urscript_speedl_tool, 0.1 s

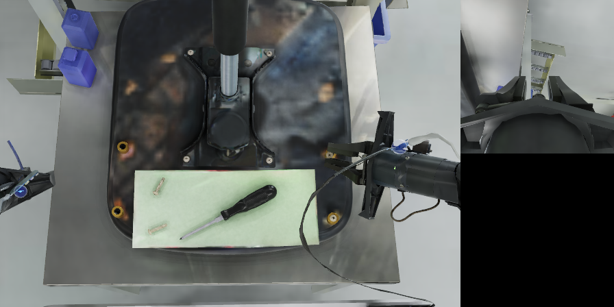R 167 804 250, -73 57 37, 16 -38 91, 7. L -338 789 211, -10 87 48, -98 0 -19, 24. Camera 919, 0 95 30, 100 0 0

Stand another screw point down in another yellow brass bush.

speedl(in_tool([-0.013, 0.028, -0.004, -0.24, 0.08, 0.61]), a=5) # right
rq_move(243) # right
speedl(in_tool([0.000, 0.000, 0.000, 0.00, 0.00, 0.00]), a=5) # left
rq_move(182) # left
